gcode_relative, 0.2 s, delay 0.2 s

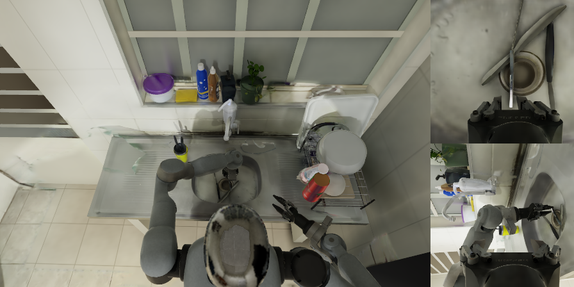R 303 -205 193, 69 70 -17, -12 -12 -99, 85. L 545 -12 -83, 13 0 -99, -9 100 -1, 29. Camera -101 30 1287, 54 3 -84, 3 -100 -2

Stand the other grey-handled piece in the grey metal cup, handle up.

T1 G91 G1 X0.0 Y0.0 Z0.0 A0.0 B0.0 C0.0 S86.1
T2 G91 G1 X1.0 Y0.3 Z-1.7 A0.3 B-0.1 C-0.1 S0.0
